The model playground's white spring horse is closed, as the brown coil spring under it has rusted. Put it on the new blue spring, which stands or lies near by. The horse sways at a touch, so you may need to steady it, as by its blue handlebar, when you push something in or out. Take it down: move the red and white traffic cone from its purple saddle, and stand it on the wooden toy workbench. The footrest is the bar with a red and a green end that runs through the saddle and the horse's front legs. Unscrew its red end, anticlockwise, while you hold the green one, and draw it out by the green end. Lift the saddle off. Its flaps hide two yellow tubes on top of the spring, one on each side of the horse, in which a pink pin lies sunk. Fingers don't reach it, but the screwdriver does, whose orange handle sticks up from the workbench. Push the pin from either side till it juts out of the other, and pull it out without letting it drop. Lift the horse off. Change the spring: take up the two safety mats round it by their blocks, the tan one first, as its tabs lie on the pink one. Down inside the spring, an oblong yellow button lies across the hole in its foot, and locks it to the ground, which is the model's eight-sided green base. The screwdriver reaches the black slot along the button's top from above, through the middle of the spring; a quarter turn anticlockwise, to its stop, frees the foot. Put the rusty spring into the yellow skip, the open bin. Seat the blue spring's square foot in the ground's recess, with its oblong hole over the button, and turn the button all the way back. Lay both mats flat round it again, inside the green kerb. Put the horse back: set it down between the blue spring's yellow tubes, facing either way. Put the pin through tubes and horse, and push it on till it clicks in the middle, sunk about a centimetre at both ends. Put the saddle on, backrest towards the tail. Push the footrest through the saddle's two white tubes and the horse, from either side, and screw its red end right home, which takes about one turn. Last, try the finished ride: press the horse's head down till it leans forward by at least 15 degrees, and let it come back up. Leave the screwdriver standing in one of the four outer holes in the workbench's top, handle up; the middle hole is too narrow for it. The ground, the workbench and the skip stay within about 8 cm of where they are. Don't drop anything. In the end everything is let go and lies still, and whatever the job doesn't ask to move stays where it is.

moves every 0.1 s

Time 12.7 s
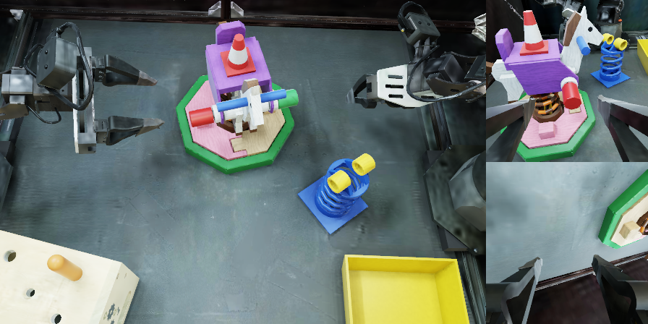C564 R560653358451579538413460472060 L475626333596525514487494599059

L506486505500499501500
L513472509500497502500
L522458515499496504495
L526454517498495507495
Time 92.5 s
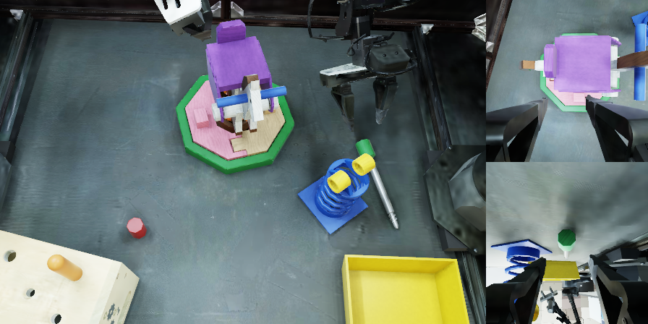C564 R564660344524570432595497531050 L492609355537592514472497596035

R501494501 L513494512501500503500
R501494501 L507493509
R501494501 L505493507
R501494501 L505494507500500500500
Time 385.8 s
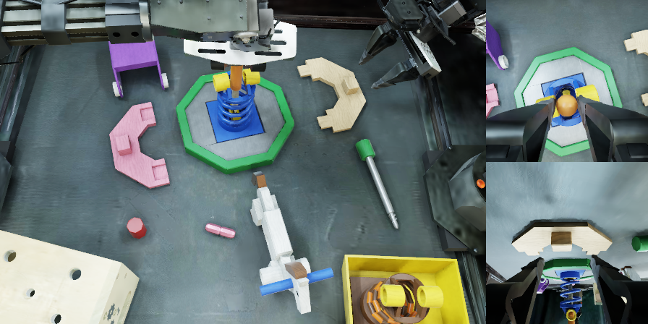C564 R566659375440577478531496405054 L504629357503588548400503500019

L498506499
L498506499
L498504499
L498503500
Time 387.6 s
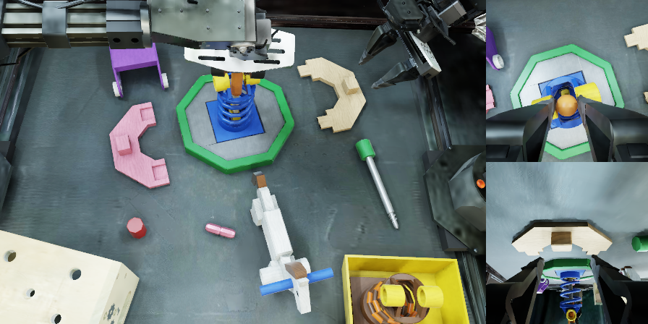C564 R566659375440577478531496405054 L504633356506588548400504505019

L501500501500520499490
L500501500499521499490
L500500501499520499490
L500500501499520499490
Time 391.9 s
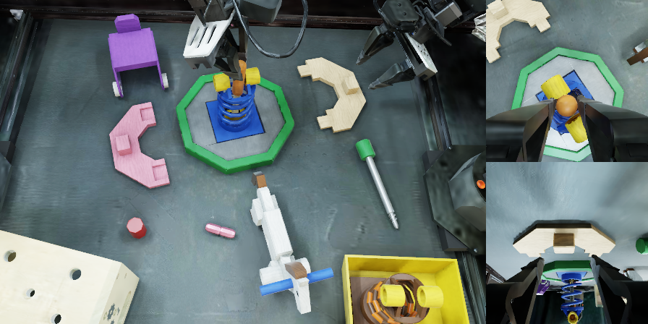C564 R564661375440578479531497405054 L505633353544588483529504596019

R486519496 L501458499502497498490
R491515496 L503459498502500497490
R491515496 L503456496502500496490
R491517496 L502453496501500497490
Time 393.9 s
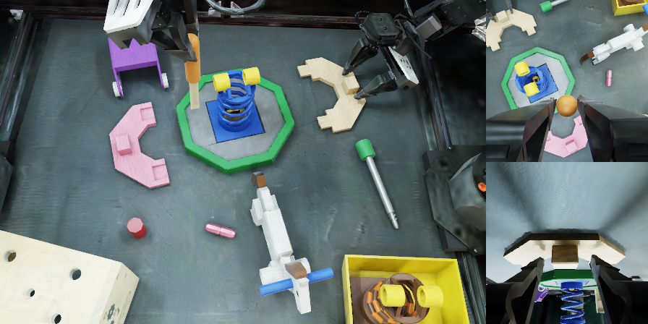C564 R560667374441577478531497405054 L488597330546588490516503599019

R501502498 L485498467
R500502499 L484499468500499499490
R500502499 L481501466500497499490
R500502499 L477499460500497498490
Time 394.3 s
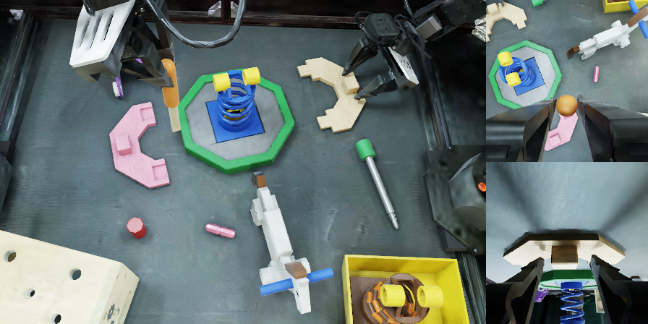C564 R560667374441577478531497405054 L482597320547588491512503599019

R500502499 L484500468
R500502499 L484500469500499499490
L481502468500497500490
L478502461500498500490
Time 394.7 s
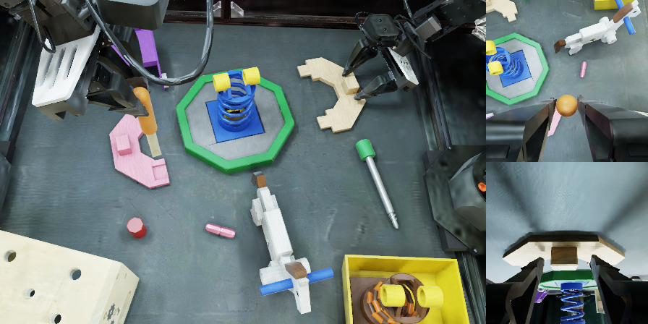C564 R560668374441578478531497405054 L476597310548588493508504600019

L484501469
L484501471501499499490
L481504469501497500490
L477503461501498500490
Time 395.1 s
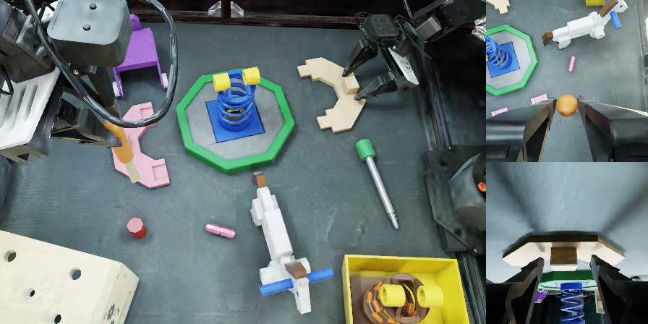C564 R560668374441578478531497405054 L470597300548587495504504600019

L483503469
L483503472501500500490
L481504471500497500490
L477504462500498500490
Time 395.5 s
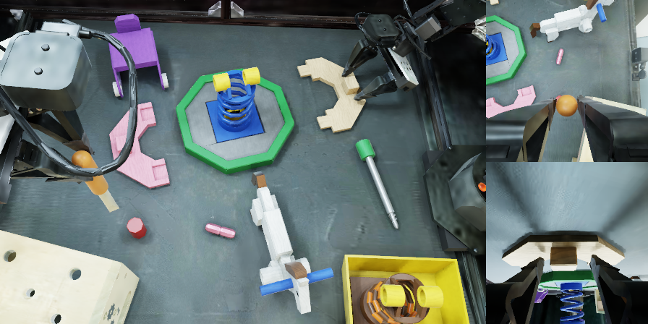C564 R560668374441578478531497405054 L464597292549587495501505600019

L483504471
L484504475502500500490
L485504478
L484504476502499500490
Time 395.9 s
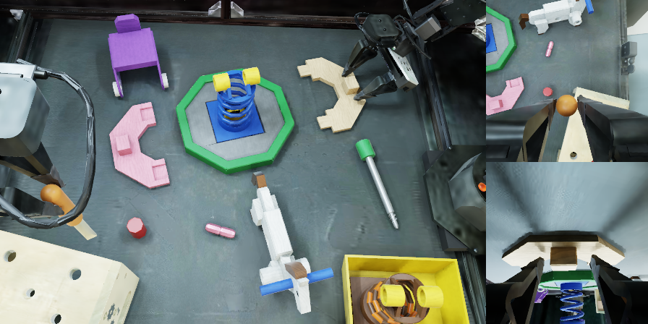C564 R560668374441577478531497405054 L458597282549587496498505600019

L486503478
L490503485
L492503488501500500490
L493503489
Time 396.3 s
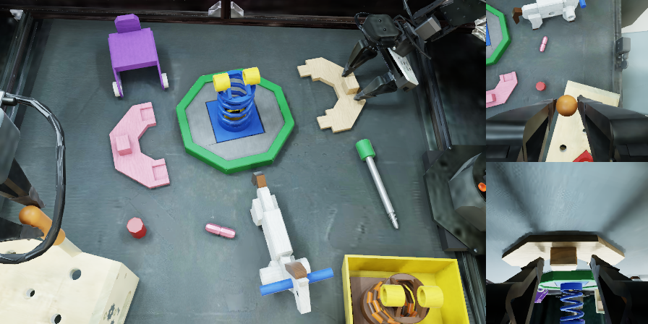C564 R560668374441577478531497405054 L455597277549587497497505600019

L493503489501499500490
L494503490
L495503490
L495503490
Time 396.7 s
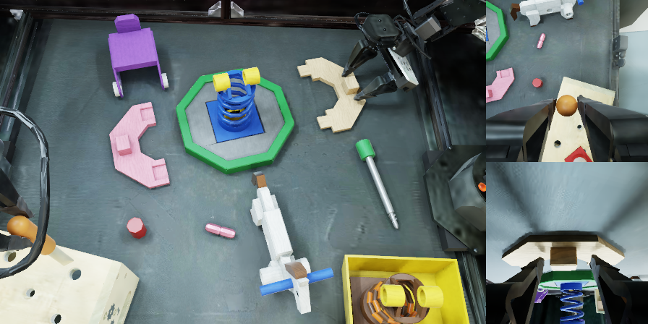C564 R560668374441577478531497405054 L452597275549587498495505600019

L495503490
L497503491
L499503494
L500502496
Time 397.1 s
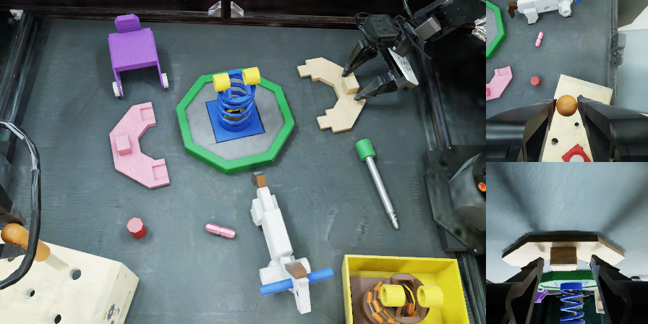C564 R560668374441578478531497405054 L451598273549587498496505600019

L500502497
L500502497
L500502496
L500502497
L500502496
L500502497
L500502497
L500502497
L500502497
L500502497
L500502497
L499501497
hold
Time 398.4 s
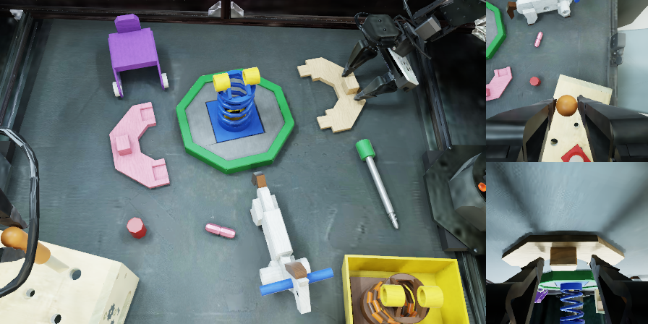C564 R560668374441578478531497405055 L451598272549587498496505600019

hold
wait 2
L501503501
L501505500500499499490
L500508501
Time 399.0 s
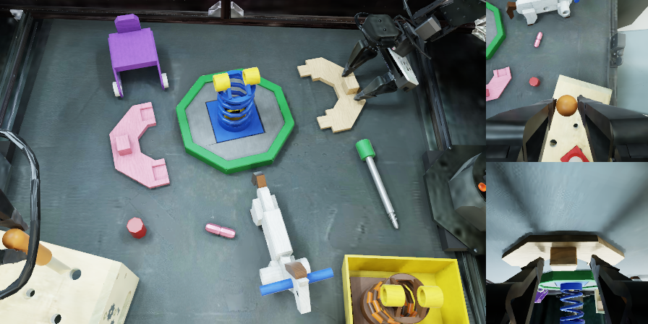C564 R560668374441578478531497405055 L452599272549587498496505600019

L500509500
L499506500
L500505501
L499507501
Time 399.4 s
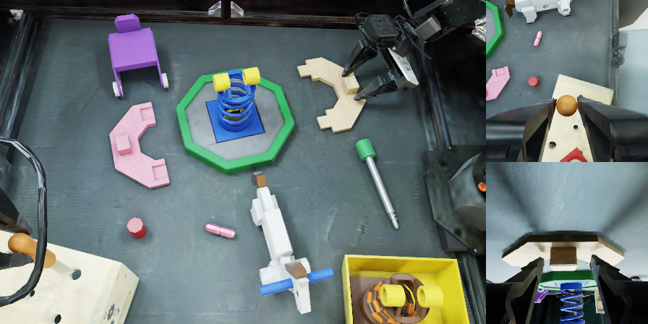C564 R560668374441578478531497405055 L452602272549587499495504600019

L499505501
L499506501
L499506501
L499504501
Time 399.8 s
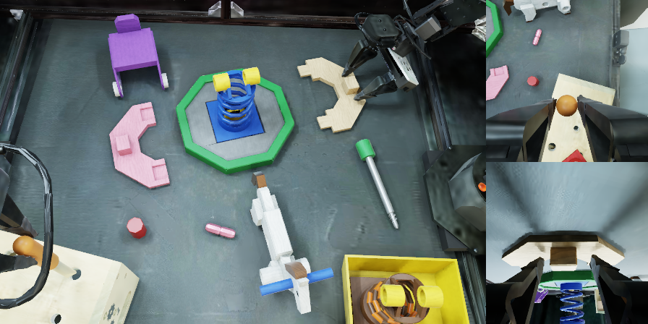C564 R560668374441578478531497405055 L452604272549587499495504600019

L499505501501500499490
L499506501
L499505500
L499503502
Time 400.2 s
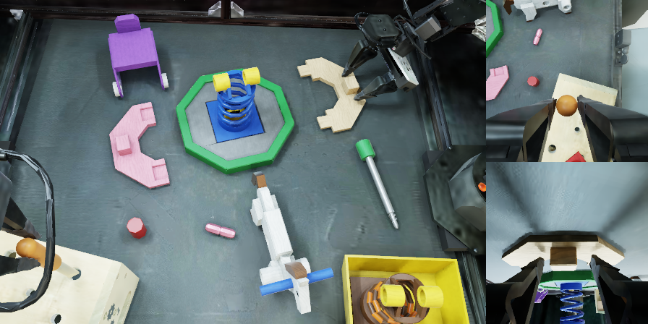C564 R560668374441578478531497405055 L452606272550587499495503600019

L499502502
L499501502
L500500502
hold
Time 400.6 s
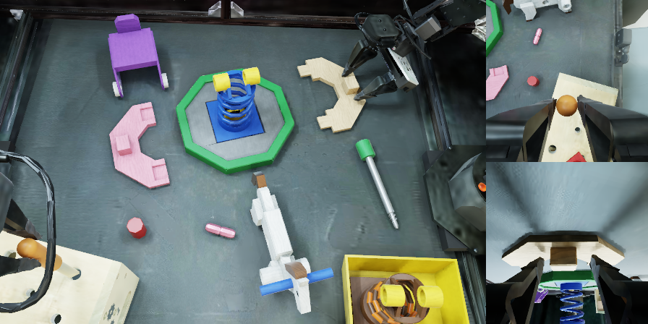C564 R560668374441578478531497405055 L451607272550587499496503600019

L500499502
L500500502
L500500502
L500500502
L500500502
L500500502
L499499502
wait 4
L500503501500500501490
L500506502501500502490
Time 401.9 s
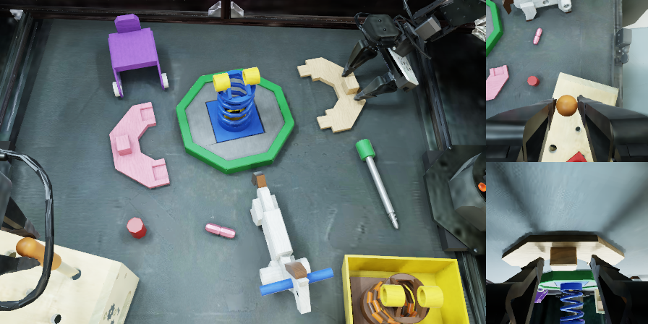C564 R560668374441578478531497405055 L451607272550587499496503600019

L500505502
L501505501
L502505500
L502506499
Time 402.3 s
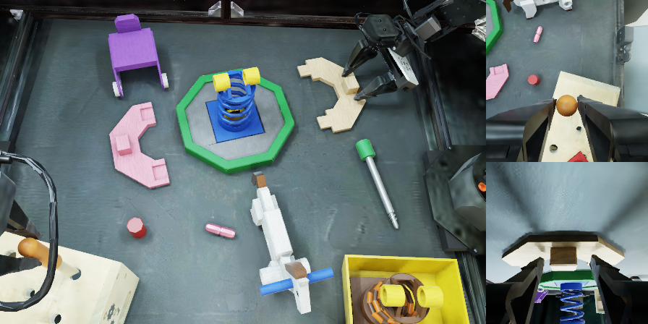C564 R560668374441578478531497405055 L451608272549587500496503600019

L502506500
L501506500
L501506500
L501508501
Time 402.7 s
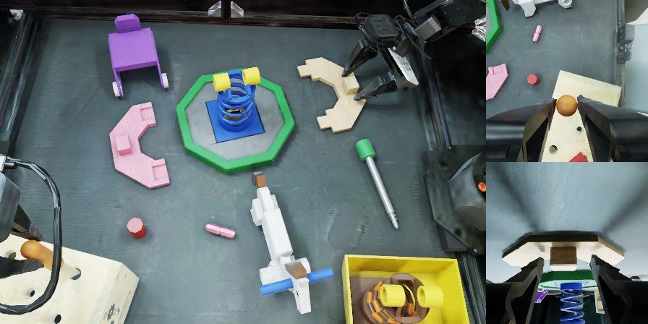C564 R560668374441578478531497405055 L451610272549587500496503600019

L502509501
L502508500
L502508501
L501509501
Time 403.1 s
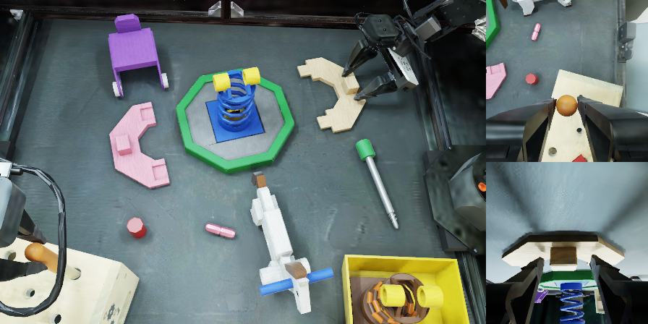C564 R560668374441578478531497405055 L451612272549587499497503600019

L501509501
L502509501
L502509501
L502509501
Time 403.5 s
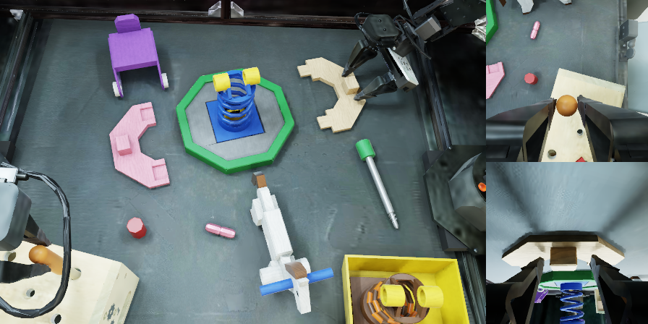C564 R560668374441578478531497405055 L451615272549587499497503600019

L502509501
L502509501
L502508501
L502509501
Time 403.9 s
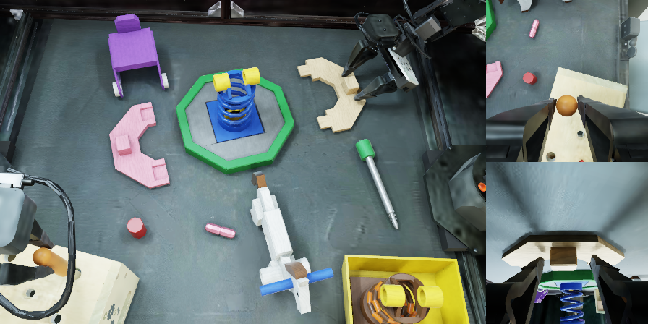C564 R560668374441578478531497405055 L451617272549587499497503600019

L501510501
L501509501
L501509501
L501510501
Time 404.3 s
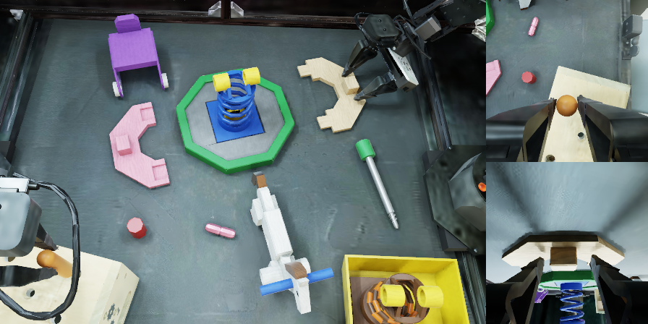C564 R560668374441578478531497405055 L451620272549587499496503600019

L501509501
L501509501
L502510501
L502509501
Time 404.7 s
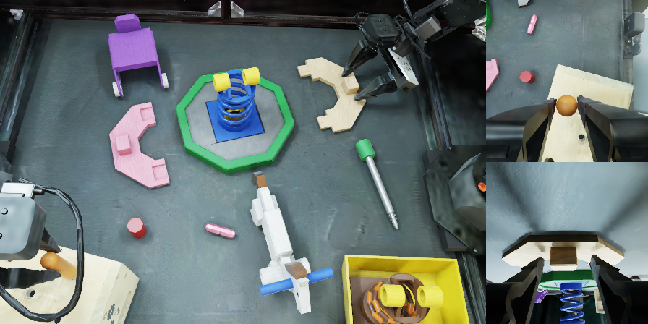C564 R560668374441578478531497405055 L451622272549587499497503600019

L501509501
L501509501
L502509501
L501509501
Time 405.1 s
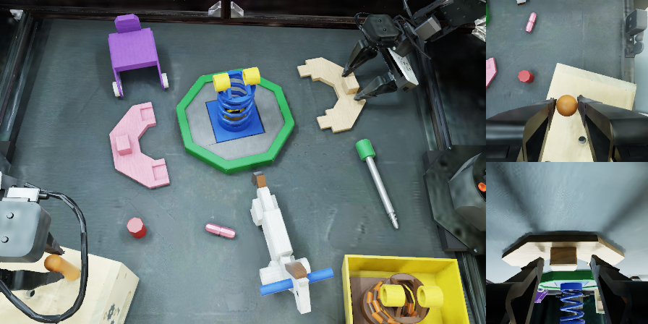C564 R560668374441578478531497405055 L451625272549587499496503600019

L501509501
L501508502
L502506501
L502504501
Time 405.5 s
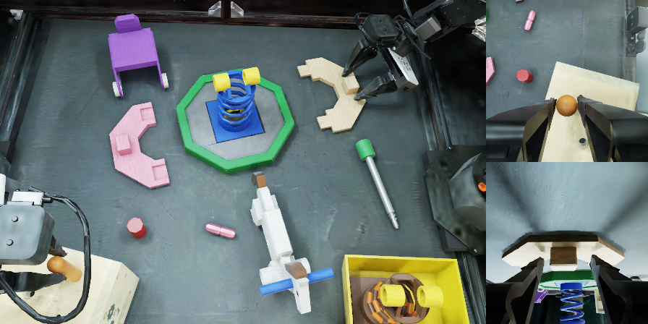C564 R560668374441578478531497405055 L451627272549587499497503600019

L501502501500499500490
L501500501499499499490
hold
hold
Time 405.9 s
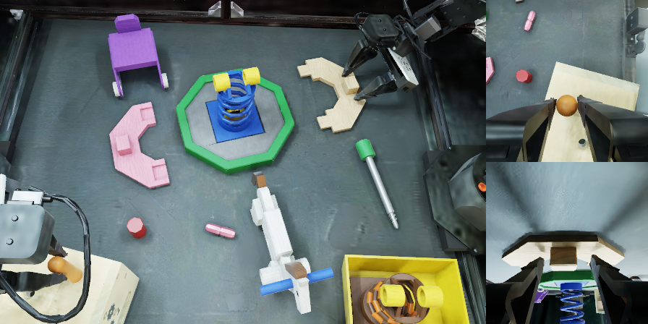C564 R560668374441578478531497405055 L451627272549587499496503600019

hold
hold
R500500500500501500460 L501500501500500500525
R501500500500501500460 L500501500500500500525
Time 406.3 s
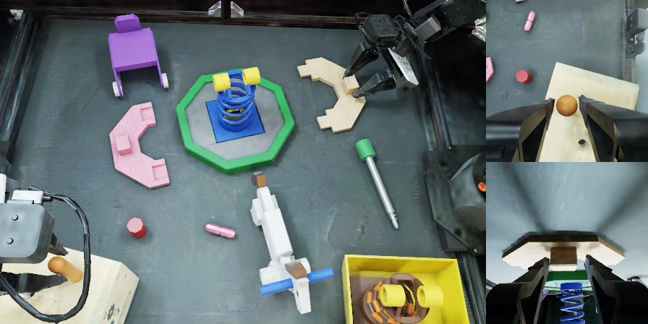C564 R560668374441578478531497405036 L451627272550587499496504600031

R500500500499500500460 L500501500500500500520
R501500499500500500472
R501500499499500500472
R501500499500500500472
hold
R501487500 L496482498499500499500
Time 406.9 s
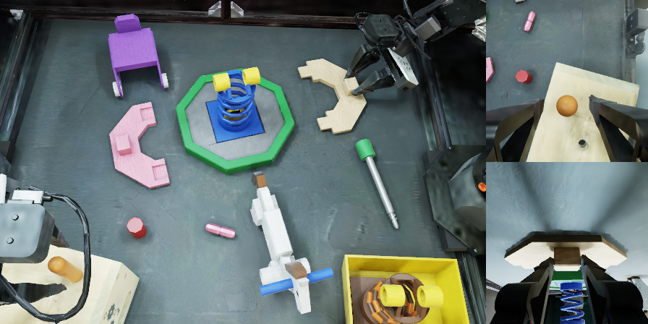C564 R560668374441577478531496405030 L451627272550587499496504600042

R500474500 L493465495498500498500
R500466501 L492461506495502494500
R500465504 L490468517492505491500
R500476505 L494487530492504489505
